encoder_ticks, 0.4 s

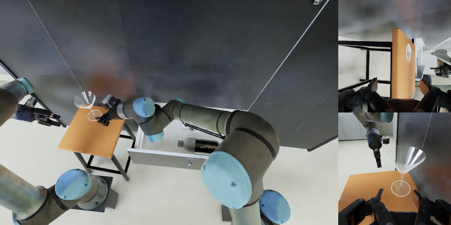R joints 141 -60 96 -178 -70 165, 322 369 436, 20 79 -58, 97 -24 1, 63. L joints 134 -71 105 -71 -133 -113, 293 601 361, 4 -91 -42, -3 -42 91, 88. Camera -104 19 1160, 54 3 -84, 10 -99 3
3649,1367,3140,22,1253,3928,63,3569,1245,3246,1243,536,767,88

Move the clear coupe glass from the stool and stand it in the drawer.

3661,1391,3088,57,1208,3960,39,3569,1245,3246,1243,536,767,88
